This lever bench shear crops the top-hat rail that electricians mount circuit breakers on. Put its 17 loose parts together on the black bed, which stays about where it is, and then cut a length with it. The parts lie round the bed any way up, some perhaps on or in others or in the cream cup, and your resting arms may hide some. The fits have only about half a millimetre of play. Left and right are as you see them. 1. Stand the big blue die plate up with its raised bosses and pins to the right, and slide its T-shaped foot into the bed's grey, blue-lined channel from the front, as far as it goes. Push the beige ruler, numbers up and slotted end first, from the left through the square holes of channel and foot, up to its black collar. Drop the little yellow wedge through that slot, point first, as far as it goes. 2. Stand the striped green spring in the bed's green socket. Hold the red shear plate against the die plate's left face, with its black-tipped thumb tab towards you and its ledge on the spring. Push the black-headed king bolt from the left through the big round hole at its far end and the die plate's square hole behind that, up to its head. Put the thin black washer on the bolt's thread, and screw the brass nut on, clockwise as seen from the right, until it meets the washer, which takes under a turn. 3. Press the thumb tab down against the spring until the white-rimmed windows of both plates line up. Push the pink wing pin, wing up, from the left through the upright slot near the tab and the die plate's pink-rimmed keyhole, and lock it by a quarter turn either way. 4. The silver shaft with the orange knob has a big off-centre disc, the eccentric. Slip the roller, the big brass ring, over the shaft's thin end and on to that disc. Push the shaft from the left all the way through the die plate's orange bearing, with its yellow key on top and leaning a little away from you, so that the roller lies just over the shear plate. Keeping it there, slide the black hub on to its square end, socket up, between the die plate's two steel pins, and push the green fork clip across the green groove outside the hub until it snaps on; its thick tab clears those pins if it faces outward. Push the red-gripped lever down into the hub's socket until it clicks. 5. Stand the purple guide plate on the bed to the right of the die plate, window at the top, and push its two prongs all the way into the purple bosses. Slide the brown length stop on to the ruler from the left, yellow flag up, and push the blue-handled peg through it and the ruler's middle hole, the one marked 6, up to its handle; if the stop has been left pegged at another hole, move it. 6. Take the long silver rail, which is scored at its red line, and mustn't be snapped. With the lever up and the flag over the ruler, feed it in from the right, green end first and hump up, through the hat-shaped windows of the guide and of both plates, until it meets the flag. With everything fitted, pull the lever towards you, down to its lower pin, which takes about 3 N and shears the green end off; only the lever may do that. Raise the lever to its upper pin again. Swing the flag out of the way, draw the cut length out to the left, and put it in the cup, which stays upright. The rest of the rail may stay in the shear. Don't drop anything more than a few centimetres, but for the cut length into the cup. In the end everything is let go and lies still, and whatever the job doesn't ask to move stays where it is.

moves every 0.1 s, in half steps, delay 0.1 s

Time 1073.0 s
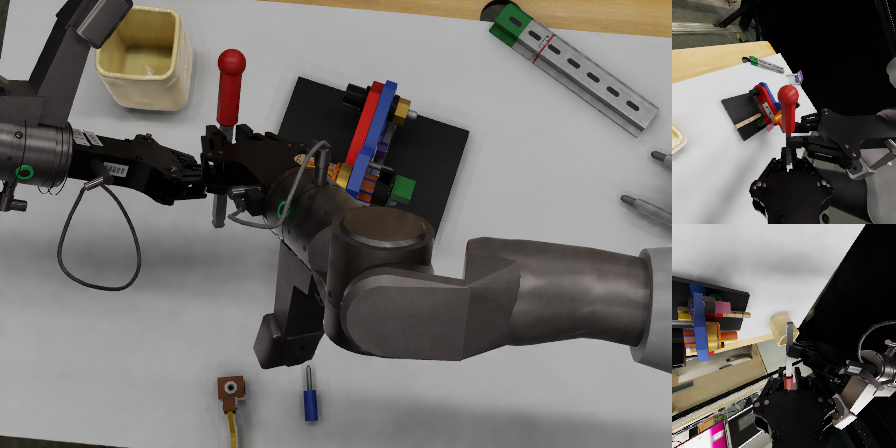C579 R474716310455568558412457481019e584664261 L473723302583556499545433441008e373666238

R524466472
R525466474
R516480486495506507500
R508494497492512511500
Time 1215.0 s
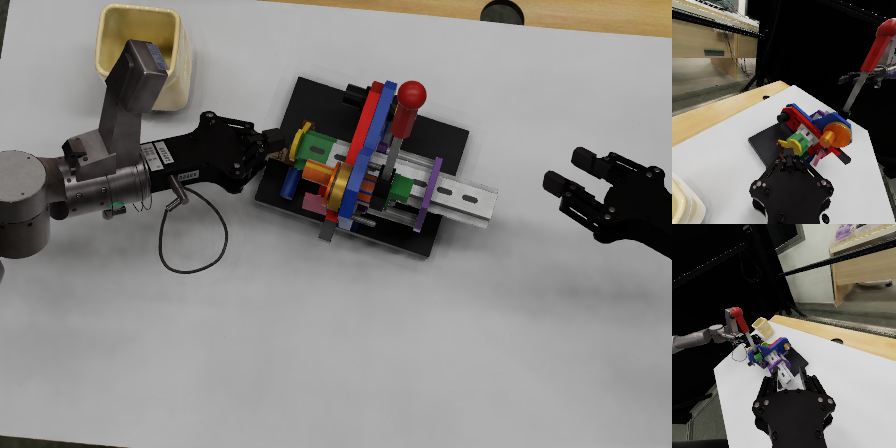C579 R548726305428541556569544557039e621649211 L485750321589533532543462418000e394694231

R532510499488506486500
R518506499493504491500
R516506500493506491500
R516506500490506489500
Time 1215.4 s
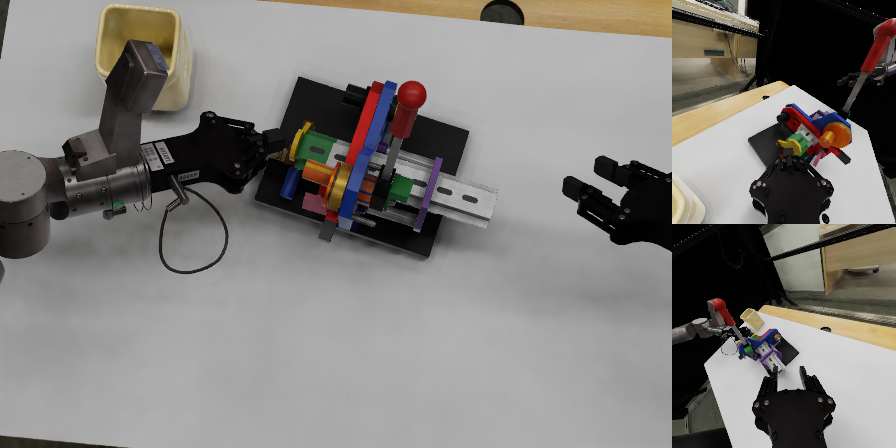C579 R553729305434551555575542551039e622646209 L485750321589533532543462418000e394694231

R516504500490504489500
R514502500490504489500
R512504500493504491500
R512502500488508486500
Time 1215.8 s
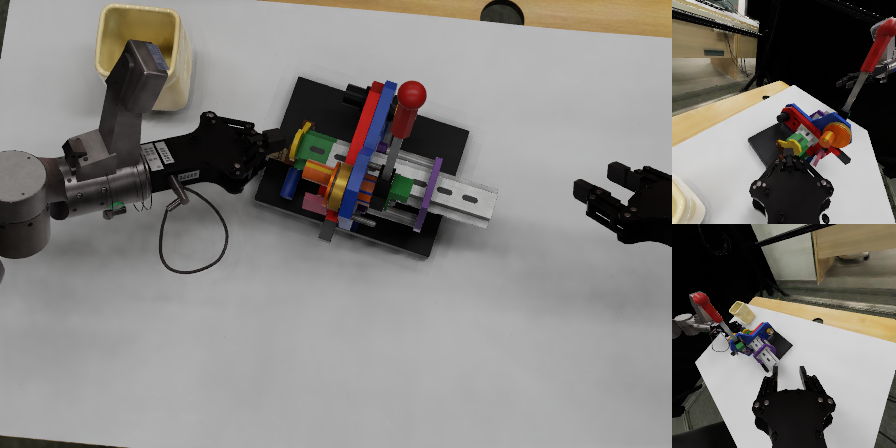C579 R556730305440560553580540545039e622645208 L485750321589533532543462418000e394694231

R514506500479512479500
R505496503488506486500
R497492505
hold
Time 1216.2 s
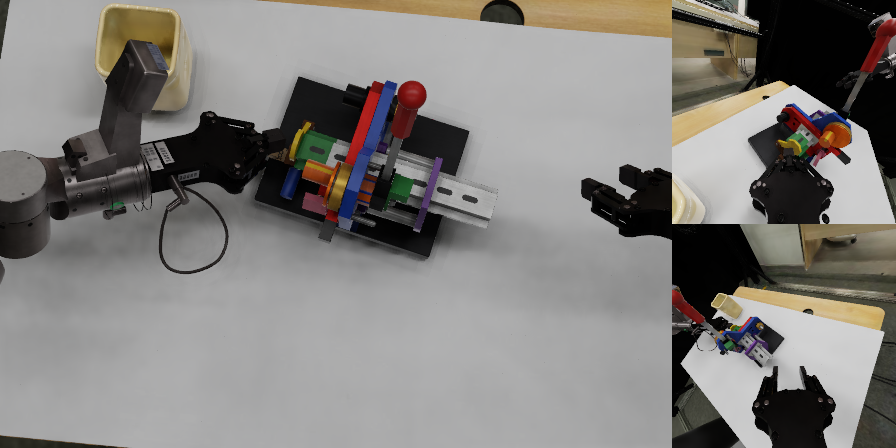C579 R558731305450570550586535537039e622645208 L485750321589533532543462418000e394694231

hold
hold
L504500499
L506498499
L506498499
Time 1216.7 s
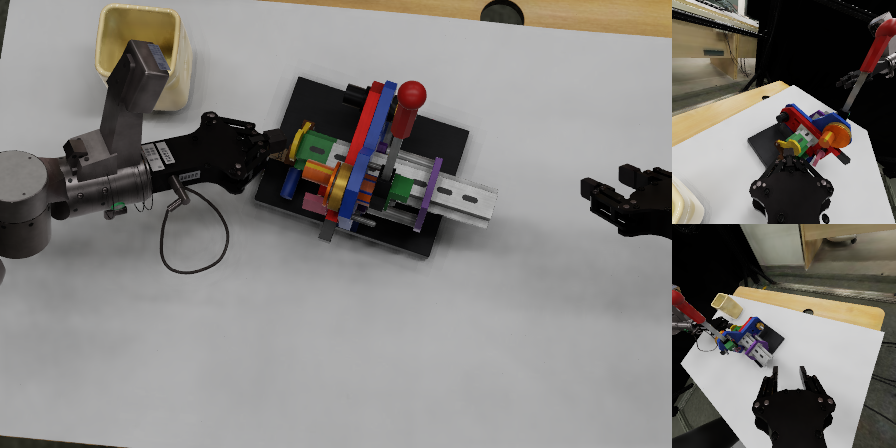C579 R558731305450570550586535537039e622645208 L485750320589532532543462418000e394694231

L506500499
L506502497
L506502497
L506502497
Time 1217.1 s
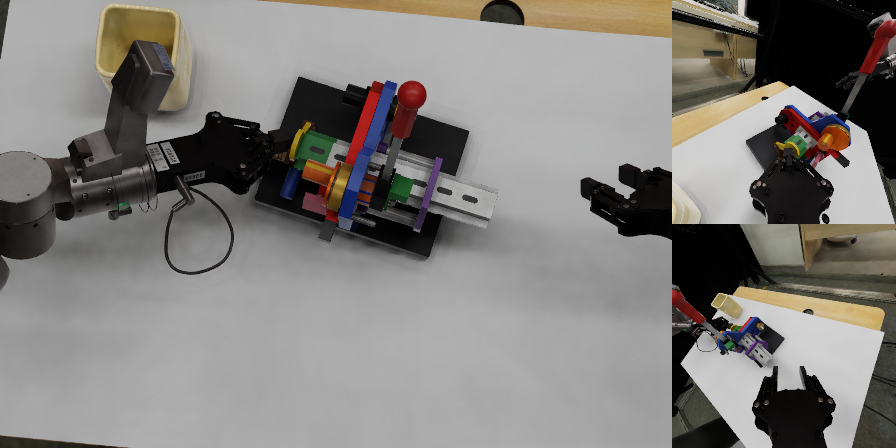C579 R558731305450570550586535537039e622645208 L486750320589532532543462418000e394694231

L508502497
L508502497
L508502497
L507500495
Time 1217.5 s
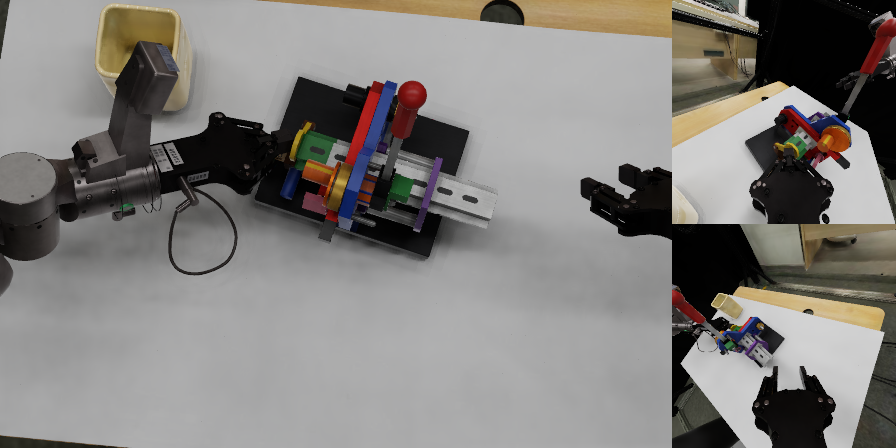C579 R558731305450570550586535537039e622645208 L487750320589532532543463418000e394694231

L505500495
L504502497
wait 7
L503494504
L504490512
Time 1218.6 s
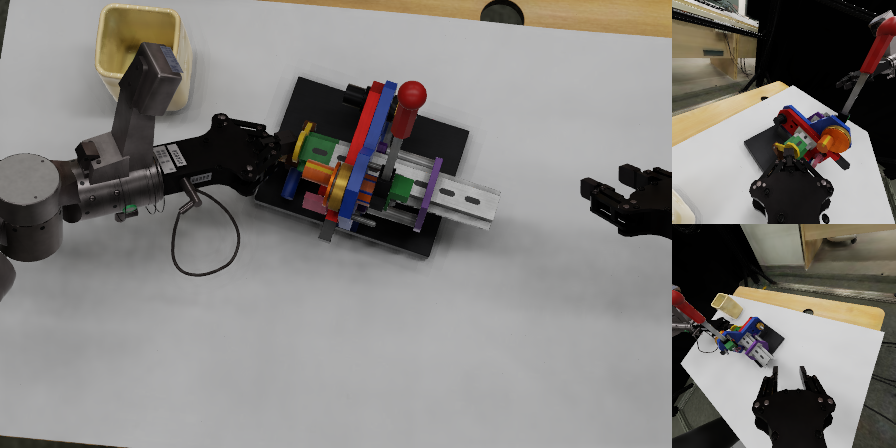C579 R558731305450570550586535537039e622645208 L488750320589533532543462418000e395695232

L507488517
L509486519
L508488517
L508490517
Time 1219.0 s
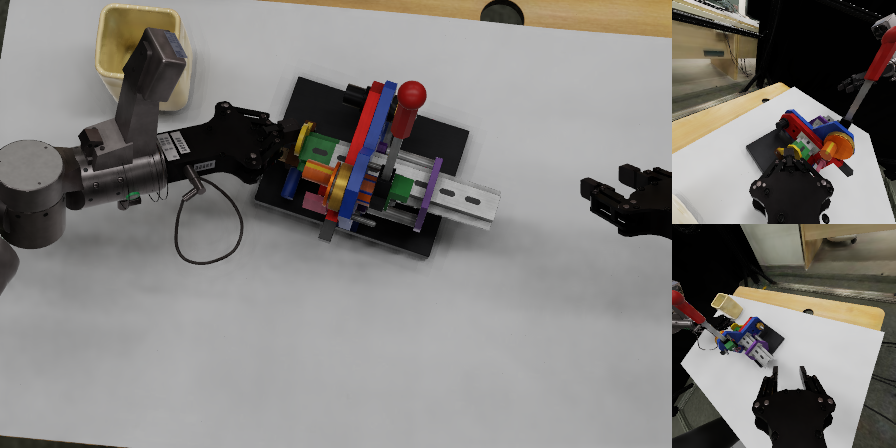C579 R558731305450570550586535537039e622645208 L489748324589533532544463418000e396695234

L509492519
L509494519
L509496519
L509498519
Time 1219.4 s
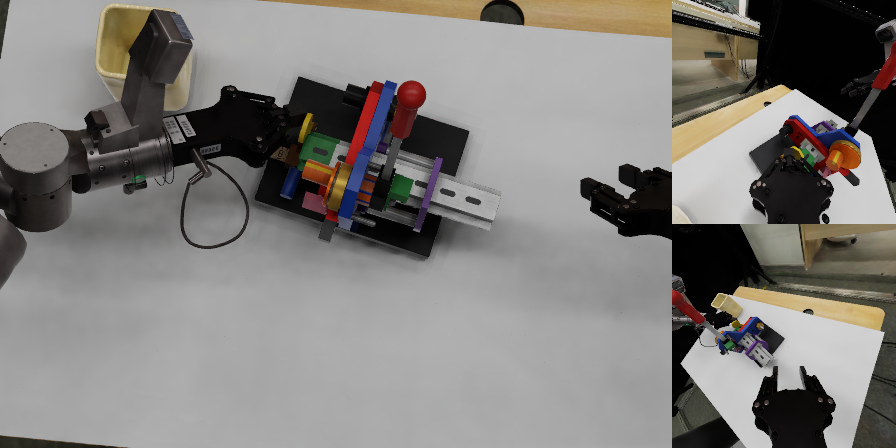C579 R558731305450570550586535537039e622645208 L490747327589533532544463418000e398695237

L509500519
L511502519
L511504519
L510506517
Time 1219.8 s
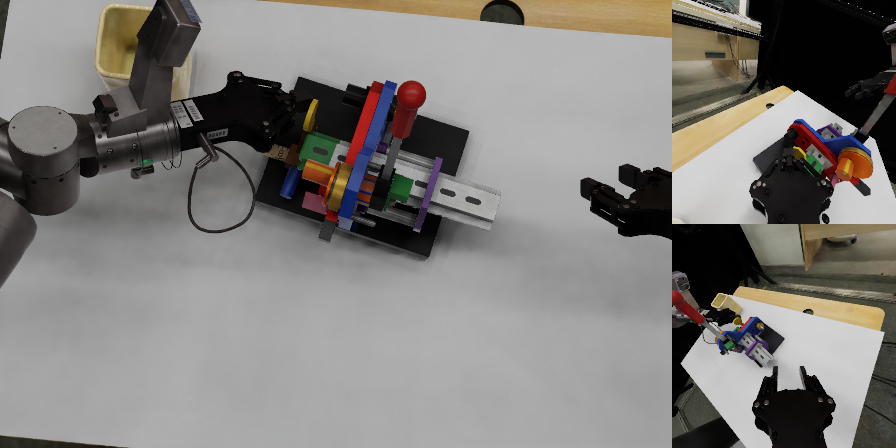C579 R558731305450570550586535537039e622645208 L492748331589533532544463418000e401695240

L507502509
L507502507
L507504509
L507506509
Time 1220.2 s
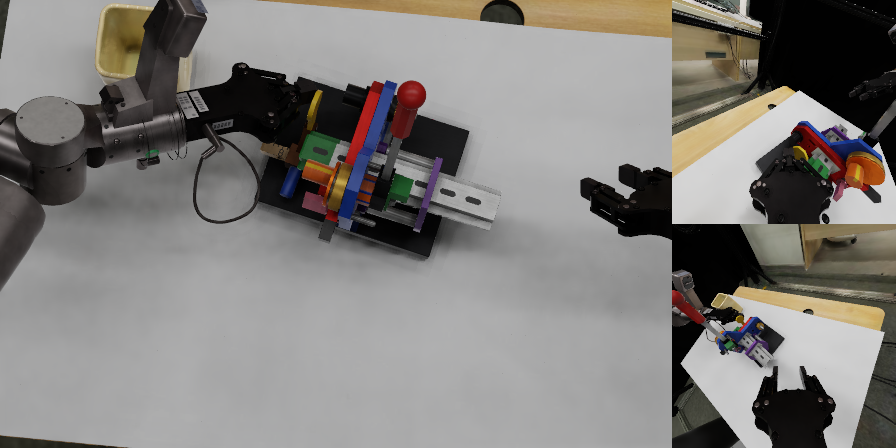C579 R558731305450570550586535537039e622645208 L492750334589533532544463418000e403696242

L507506507
L507506507
L509506507
L507502503
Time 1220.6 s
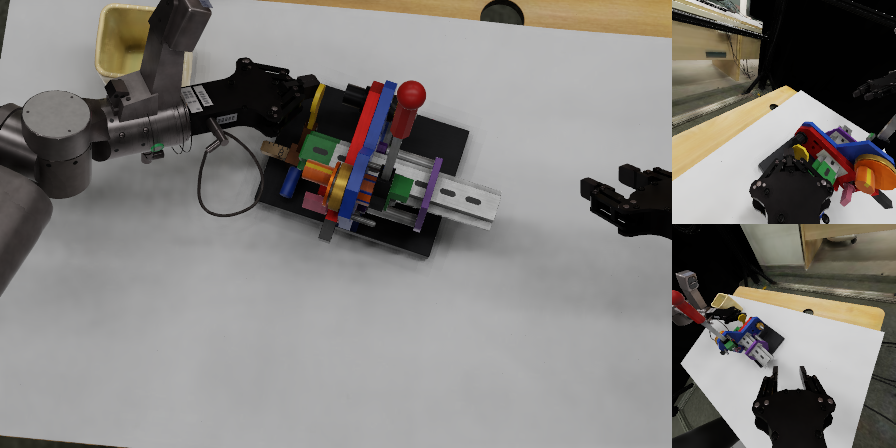C579 R558731305450570550586535537039e622645208 L493751336589533533544463418000e405696244

L506498499
L506496499
L506496499
L500500500
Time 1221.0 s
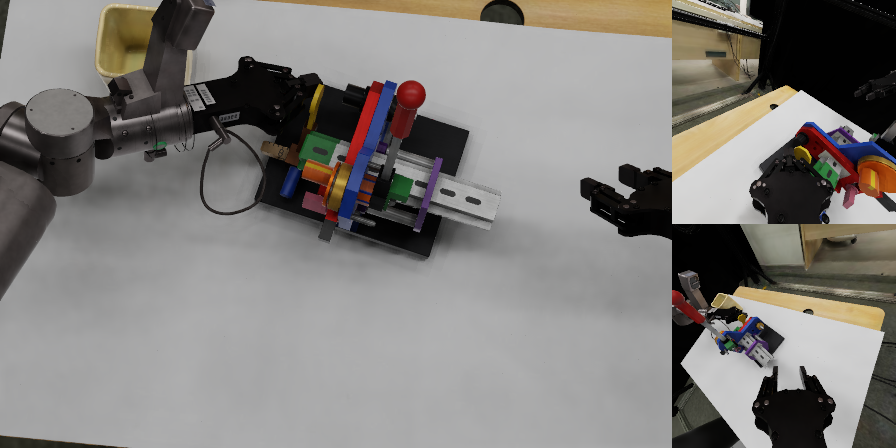C579 R558731305450570550586535537039e622645208 L495752335589533532543462418000e406696244

L500500500
hold
hold
hold
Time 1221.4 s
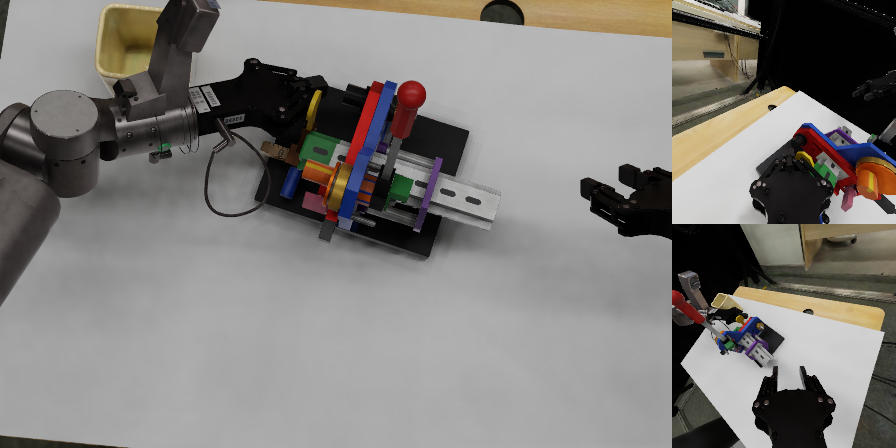C579 R558731305450570550586535537039e622645208 L495751335589532532543462418000e406696244

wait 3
L488500504
L481500507
L477500509
L485498510
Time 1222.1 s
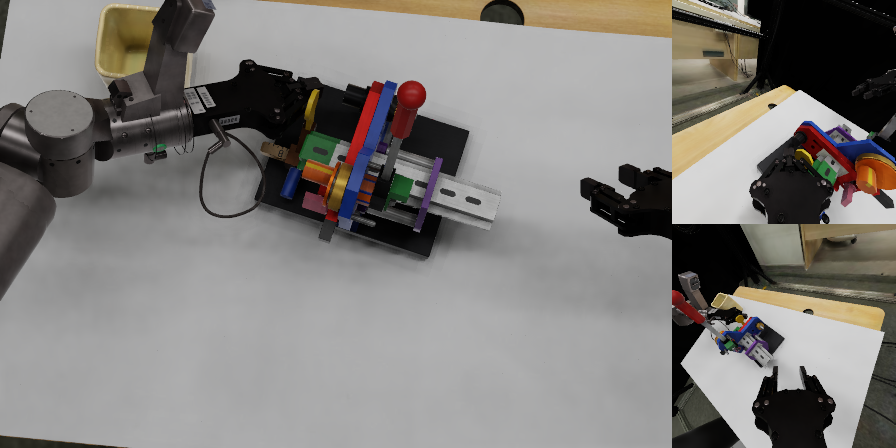C579 R558731305450570550586535537039e622645208 L493752335589533531543462418000e406696244

L487498508
L485498508
L481498511
L481496511
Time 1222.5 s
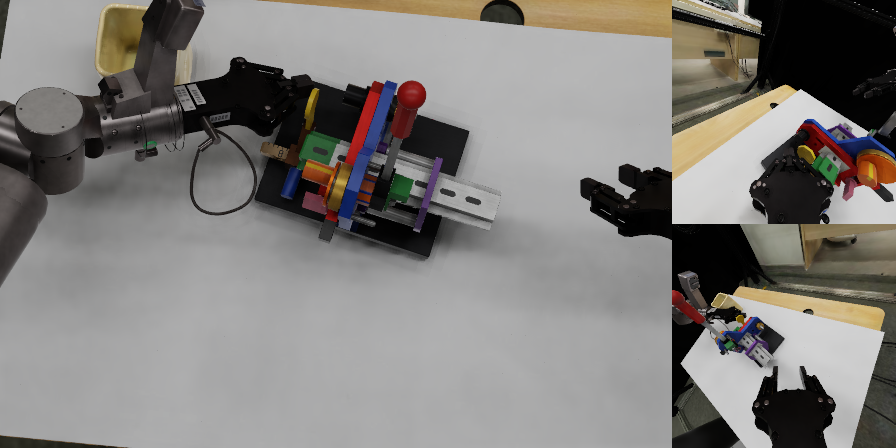C579 R558731305450570550586535537039e622645208 L491752336589533531543462418000e405696245

L485496510
L491498507
L495498505
L497498505
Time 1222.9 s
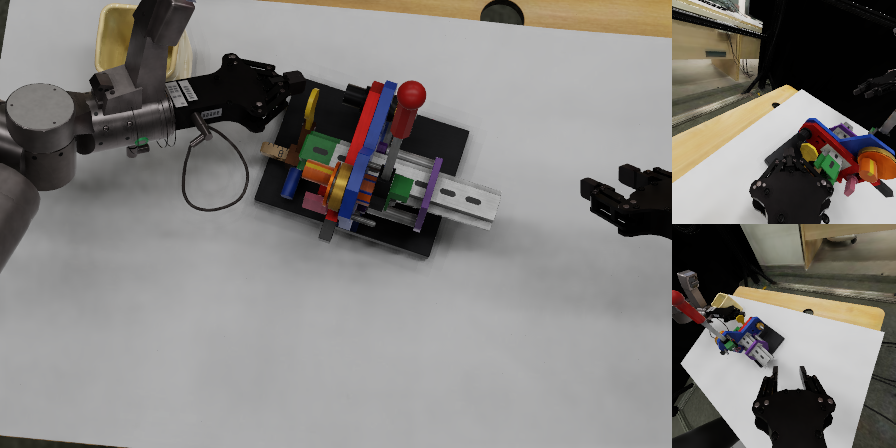C579 R558731305450570550586535537039e622645208 L489752337589533532543462418000e404695245

L497498505
L497498505
L497496505
L497496505
L498498502
L498498502
L496498503
L496498503
L498498502
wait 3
L498498502
hold
L498484502502504502500
L498472500503508504500
L497446496507518505514
L497430490511524507507
L490420489515528508509
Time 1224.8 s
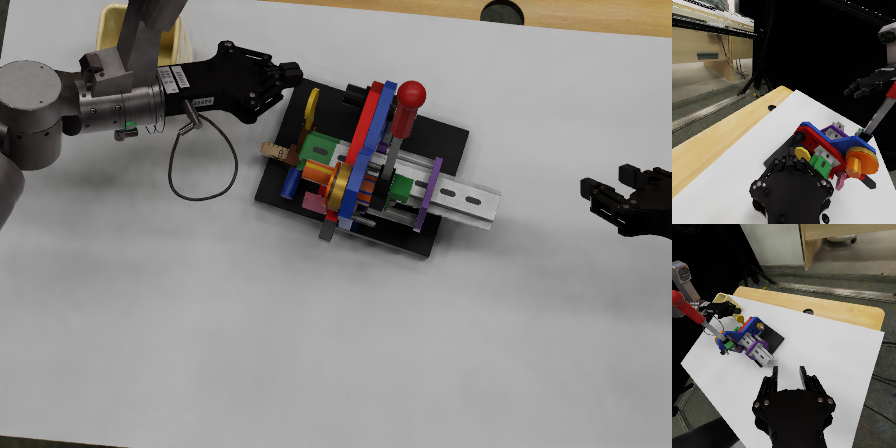C579 R558731305450570550586535537039e622645208 L488742336591534523535467412007e401691248

L487422482516532510505
L483436478516530512513
L480446477516530510510
L482466470514532510514
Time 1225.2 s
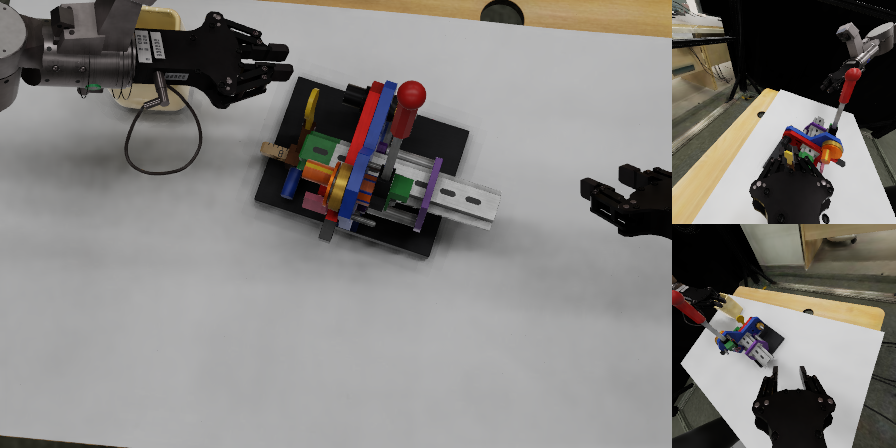C579 R558731305450570550586535537039e622645208 L485728331592538506515479404019e395684252

L480476475516532510510
L484498474516530510511
L484514474514530510507
L490536473514530510500
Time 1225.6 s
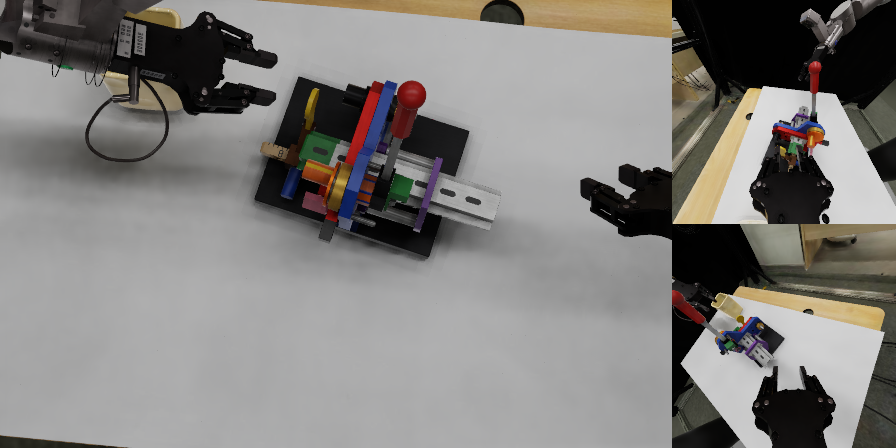C579 R558731305450570550586535537039e622645208 L482726325589545489493490401032e394680256

L495550479514530510500e519484534
L501556482509524509500e521484533
L503550490507516507500
L503542492505512505500
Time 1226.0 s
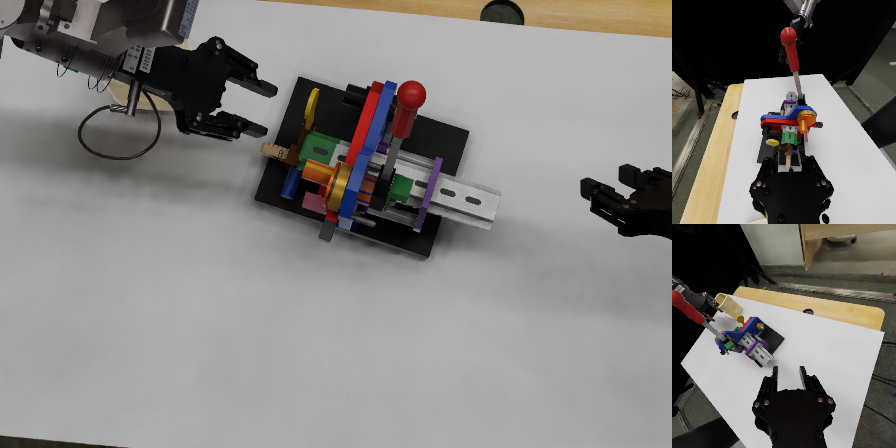C579 R558731305450570550586535537039e622645208 L481736321584551479477498403033e398678261

L503534493503510506500
L504520497503506504500e511486519
L506516497502504502500e507484517
L501520496
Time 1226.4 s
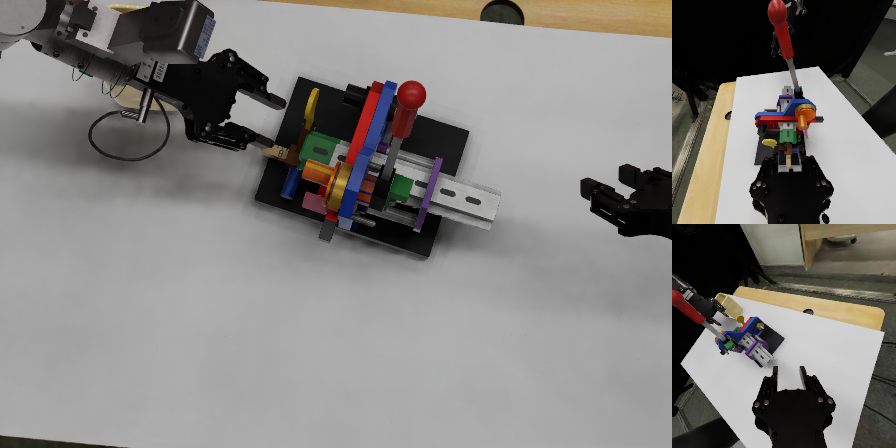C579 R558731305450570550586535537039e622645208 L482740321581553476472500404033e401677264

L504518497500504502500
L508514497
L508516497
L505516495500504502500e506486513
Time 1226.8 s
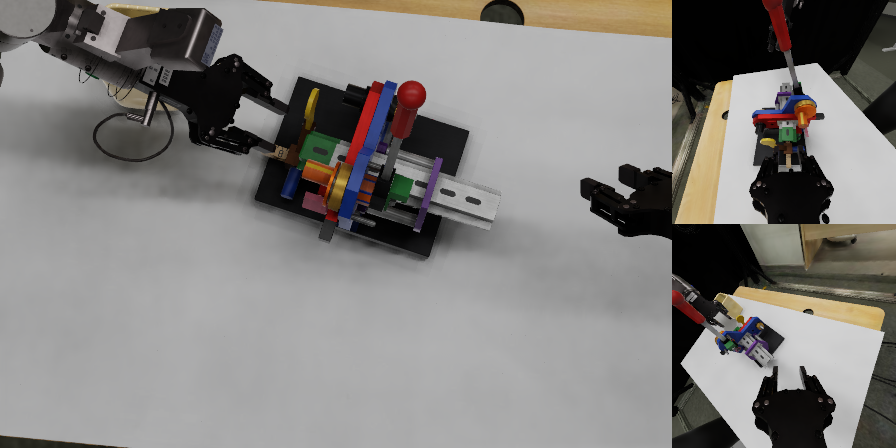C579 R558731305450570550586535537039e622645208 L483743320581553475470500405033e402676266

L505514495e504484516
L500510498
L500504500
hold
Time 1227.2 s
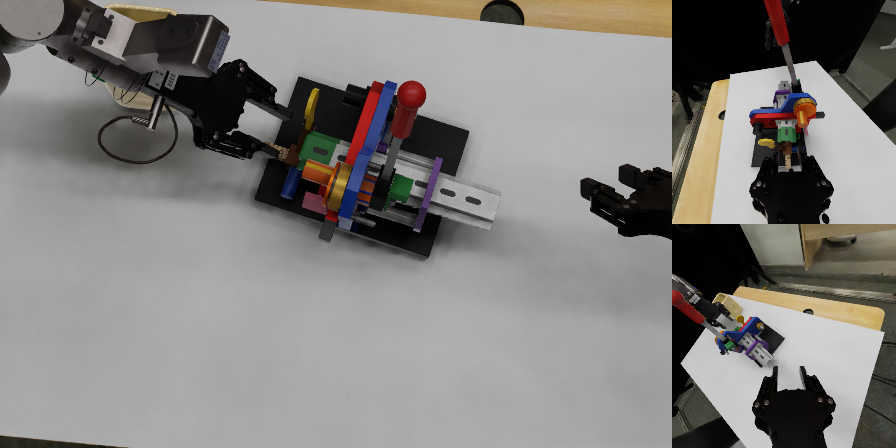C579 R558731305450570550586535537039e622645208 L484745320580554474469500405033e403675267

hold
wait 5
L510506499
L520510495502504498500
L514508496
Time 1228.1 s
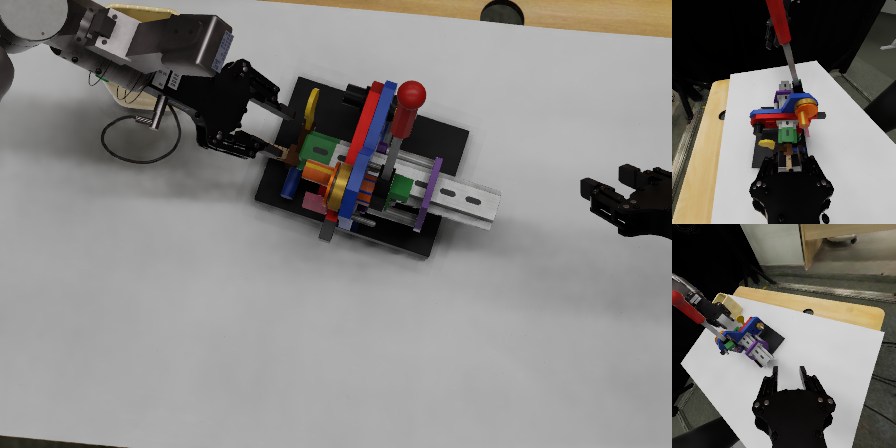C579 R558731305450570550586535537039e622645208 L486745320580553473468501405033e404675268

L509510495
L509512495
L513512492e508490511
L507508495e504486512
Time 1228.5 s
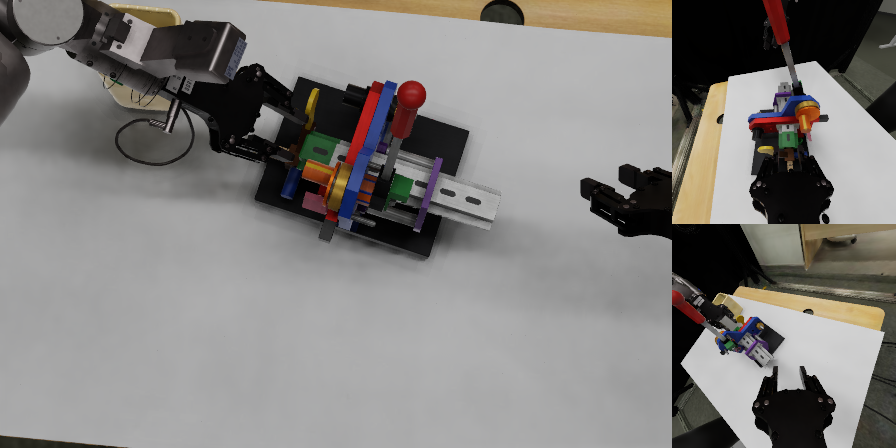C579 R558731305450570550586535537039e622645208 L489747319581552473468501405033e406676269

L501510496
L506508497
L510508497
L509508495
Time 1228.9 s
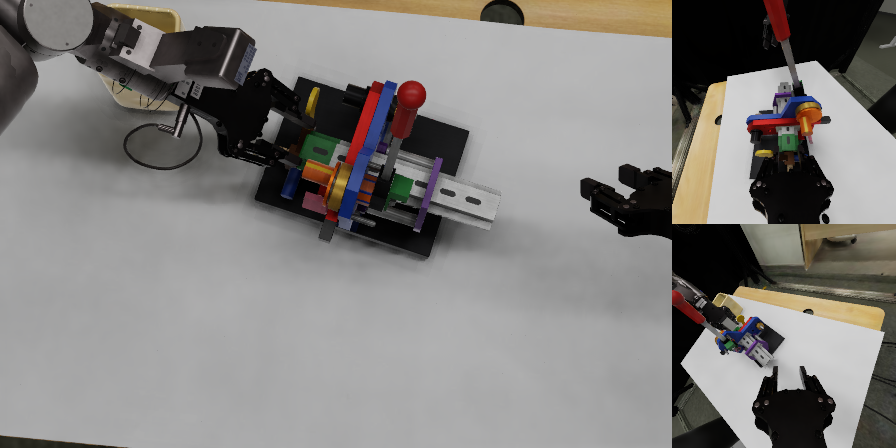C579 R558731305450570550586535537039e622645208 L490748318580553473467501406033e407675270

L503508495498500500466
L500504498498500500466e503494506
L500502498500500500475e501492506
L500504498500502502475
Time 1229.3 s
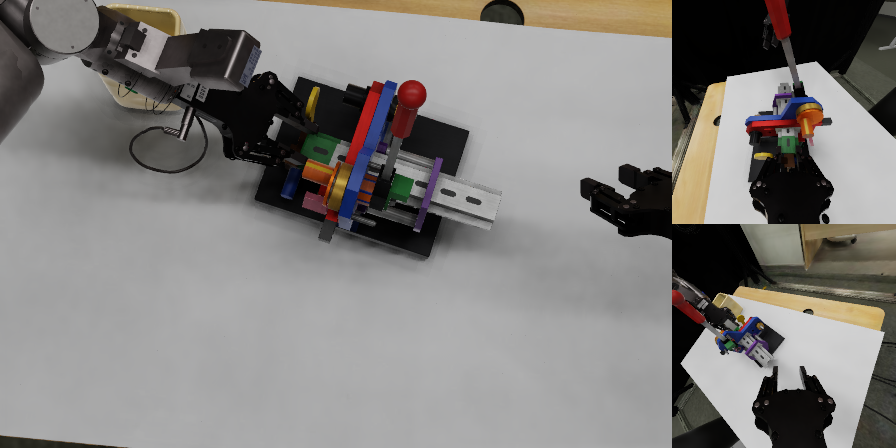C579 R558731305450570550586535537039e622645208 L491749318580553472467501406025e408675270

L500502498500500502475
hold
hold
hold
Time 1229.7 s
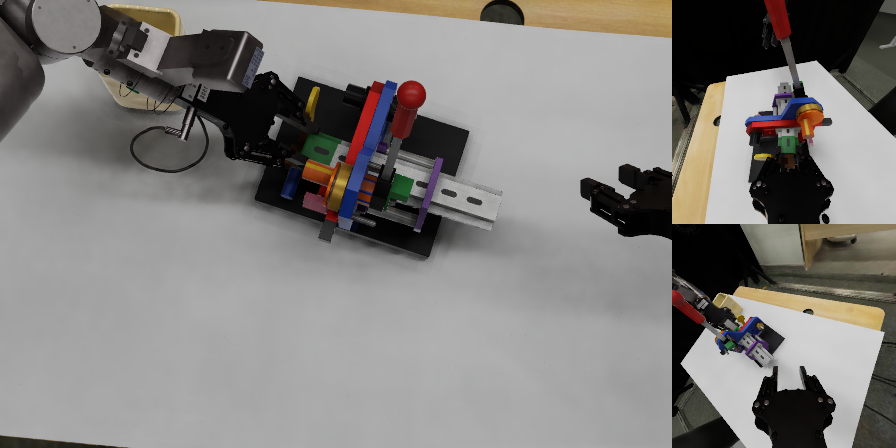C579 R558731305450570550586535537039e622645208 L491749318580553473467501406025e408674270

L498504498
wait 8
L492502501
L488500504
L488500504
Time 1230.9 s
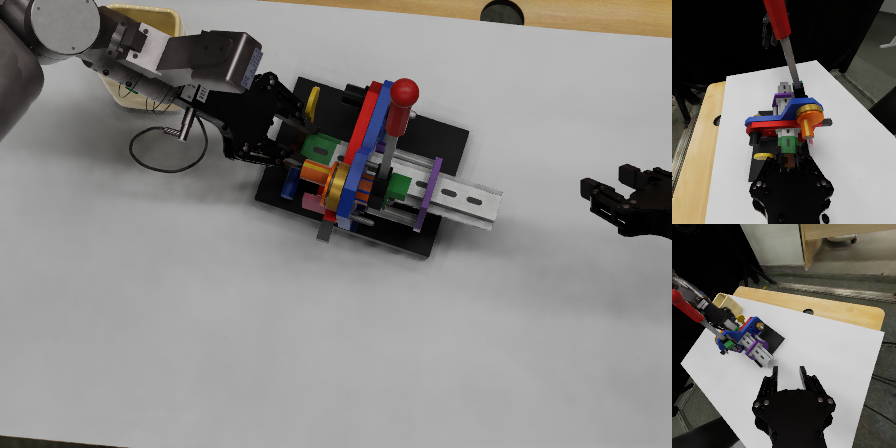C579 R558731305450570550586535537039e622645208 L490749318580553473467501406025e407674270

L486500504
L483500507
L485500506
L486498504e501488510
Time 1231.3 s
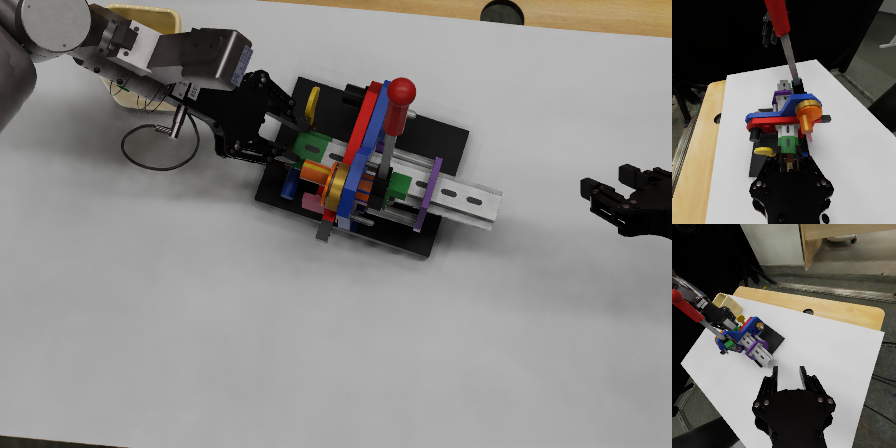C579 R558731305450570550586535537039e622645208 L488749319580553473467501406025e407674271

L486498504e501486510
L484500504
L500500500
L500500500
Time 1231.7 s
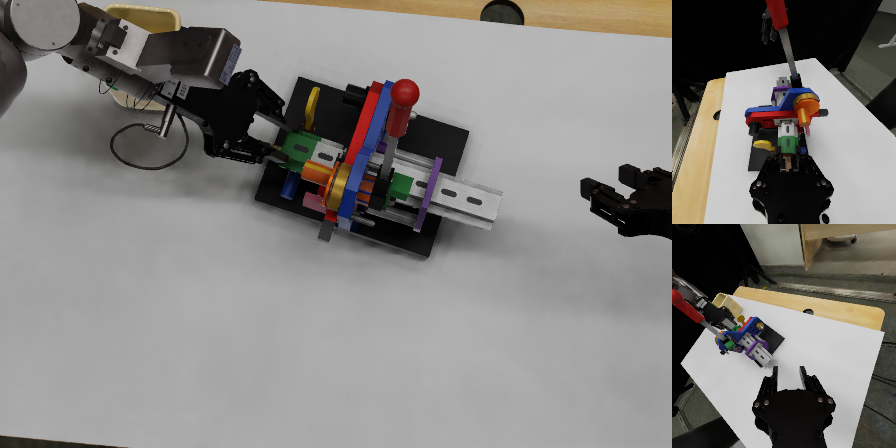C579 R558731305450570550586535537039e622645208 L485750319579554472467500406025e407672271

hold
L500496502
L503494504
L503494504
L503494504
L503484504
L502472502
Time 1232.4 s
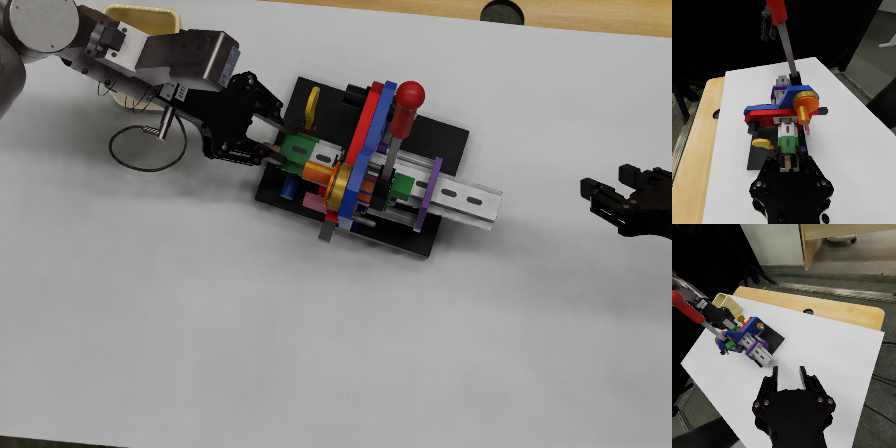C579 R558731305450570550586535537039e622645208 L485750318579554472467500406025e406671271

L501466506513510506490
L499464508524518515490
L498458512529520516490
L492458513529520516490
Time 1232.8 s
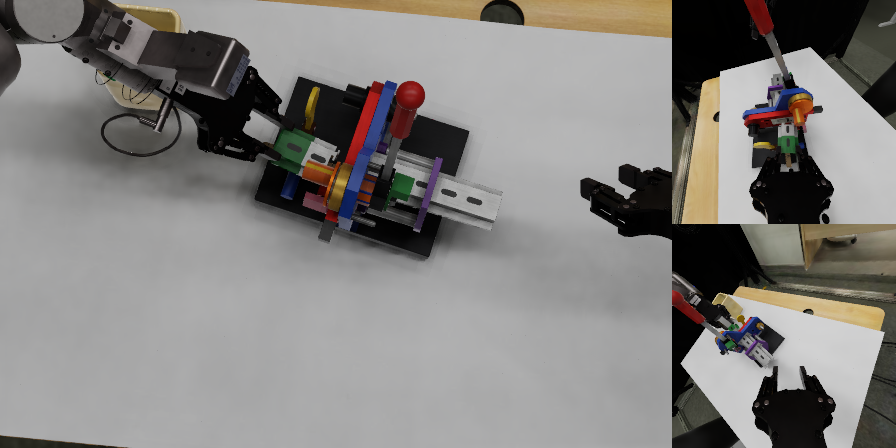C579 R558731305450570550586535537039e622645208 L484746319571565472457508410025e402666272

L486458516529520516490
L484458518528520514490
L481460521528520514490e483446508
L477460522529520516490e483446508
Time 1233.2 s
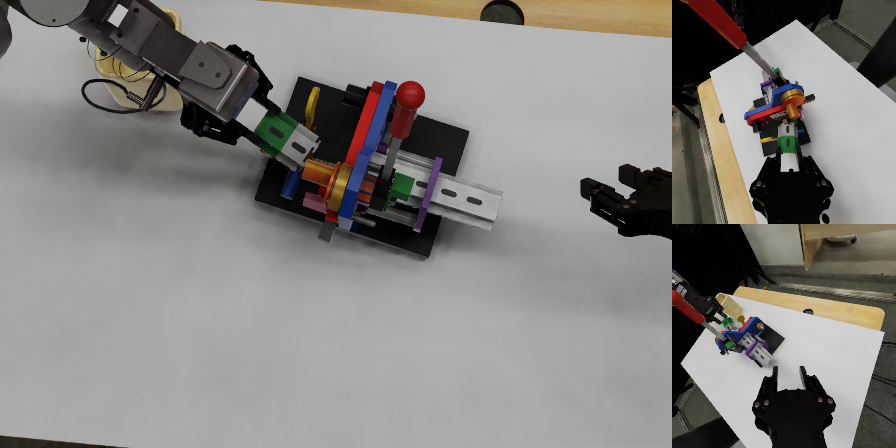C579 R558731305450570550586535537039e622645208 L479740322558578478443519420025e398657273

L473460522529520518490
L473460524529520516490
L471462524528520514490
L471464524528520514490
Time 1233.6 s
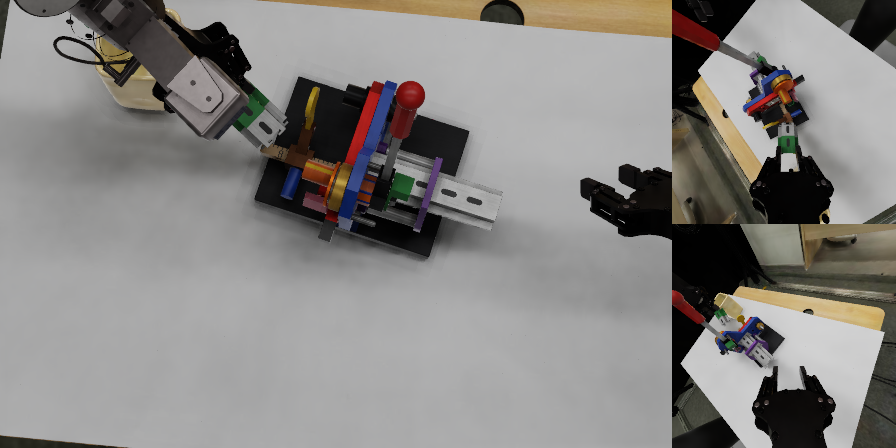C579 R558731305450570550586535537039e622645208 L472734326543589488429525434025e394649274

L469466525527520516490
L469466525527520516490
L469470525529520516490
L469472525528520514490
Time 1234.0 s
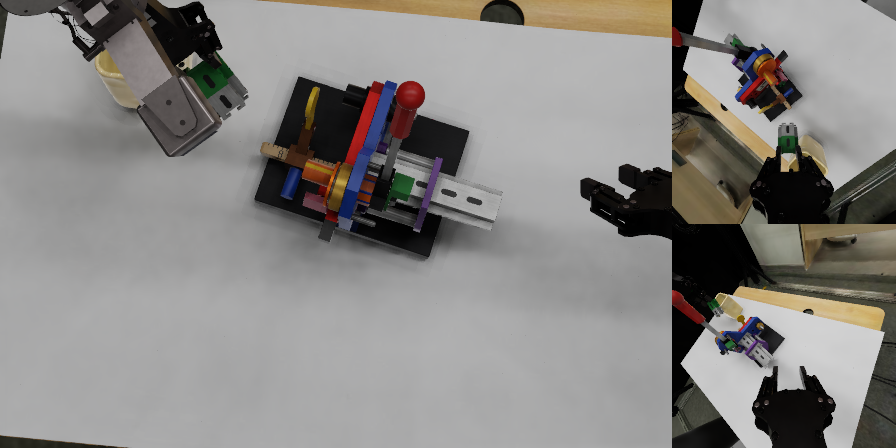C579 R558731305450570550586535537039e622645208 L464729332530596501417526451025e391643272

L471474522526520514490
L469476523527520516490
L473480520527522516490
L475484520527520516490
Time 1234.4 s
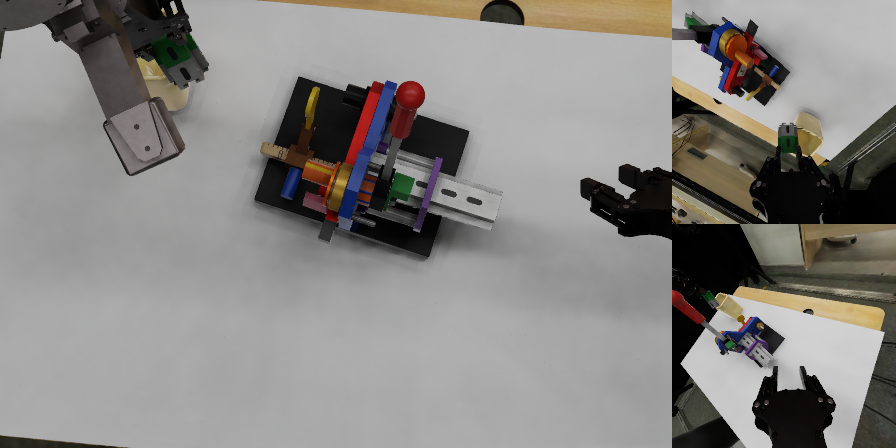C579 R558731305450570550586535537039e622645208 L456726337518597517408523469025e388640270

L476488518527520516490
L478490515527520516490
L482496513527520516490
L485500510526520514490
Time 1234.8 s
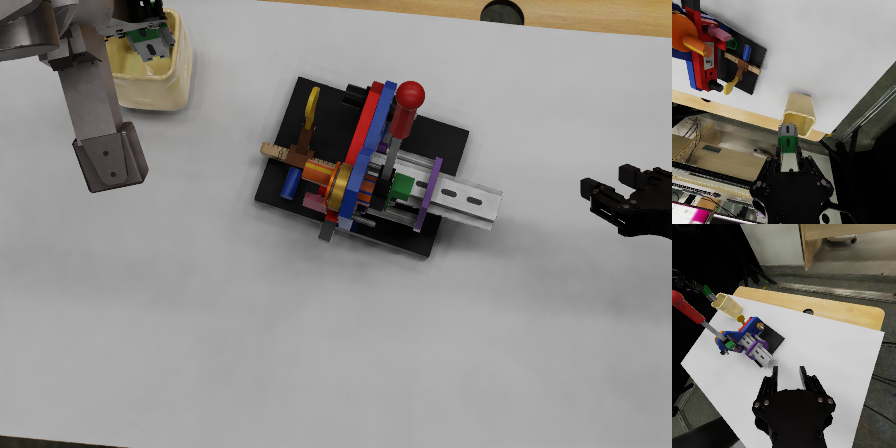C579 R558731305450570550586535537039e622645208 L450725341509593535402514487025e385638267

L491504505524520515490
L492508503522518515490
L500508498513512508490
L501508496507506505490
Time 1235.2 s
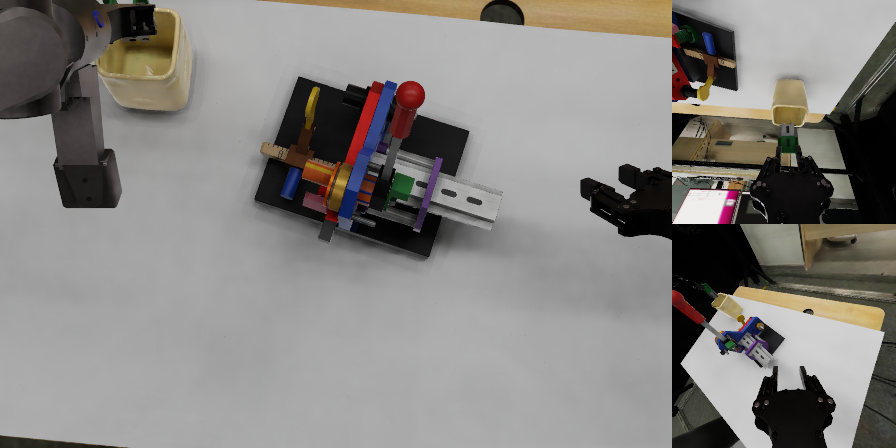C579 R558731305450570550586535537039e622645208 L448727342504588548400505500025e383639265

L502508502509506505490
L502510500509508505490
L504512497509508505490
L504508497507504503490
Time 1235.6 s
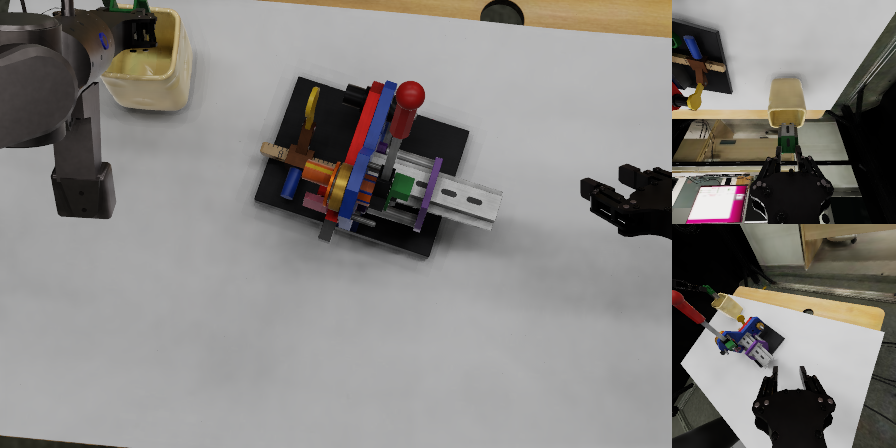C579 R558731305450570550586535537039e622645208 L447729343503584554400500505025e383640265

L505504495
L504498499
L504496501
L504496501
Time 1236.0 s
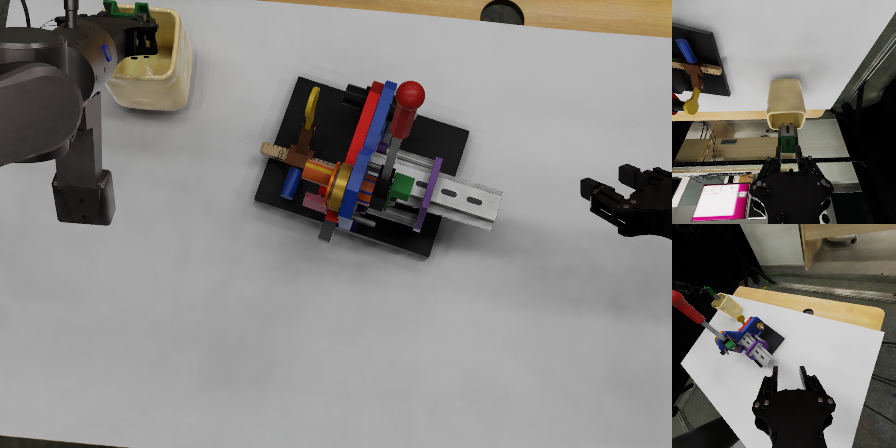C579 R558731305450570550586535537039e622645208 L447730342503584555400500506025e383641265

L504496501
L504496501
L504496501
L502496502
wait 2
L502514500
L502528500
L499524496
L499522496
L500522500
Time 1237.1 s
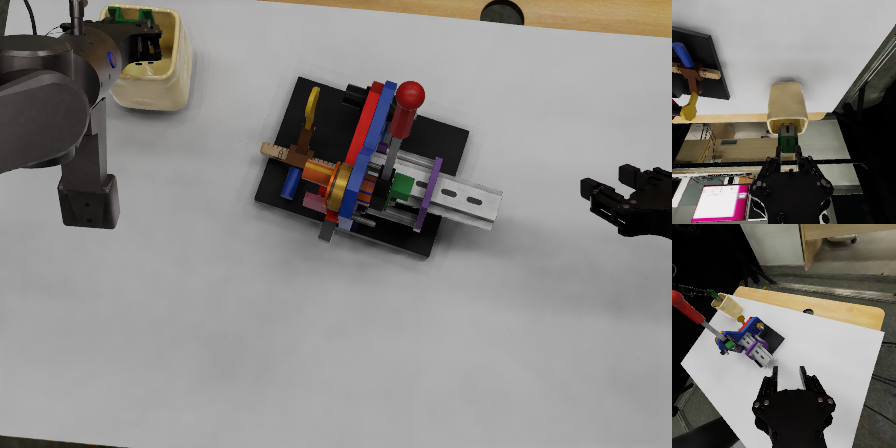C579 R558731305450570550586535537039e622645208 L448734343503583555400500506025e384642266

L500526498
L500516498
L500512498
L500514500
